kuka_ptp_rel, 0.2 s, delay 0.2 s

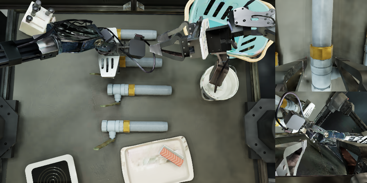R joints -41 -10 28 66 42 148, 197 -60 268, -4 88 -47, -62 34 70, 58. L joints 30 26 7 -7 48 37, 228 58 17, -1 -20 -98, -100 0 1, 52. Camera 15 -5 734, 15 -2 -99, 1 -100 2

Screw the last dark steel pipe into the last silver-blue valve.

R: GRIP(59.0)
L: PTP_REL {A1 -0.03, A2 0.09, A3 -0.08, A4 0.04, A5 -0.01, A6 -0.11}
L: GRIP(0.0)
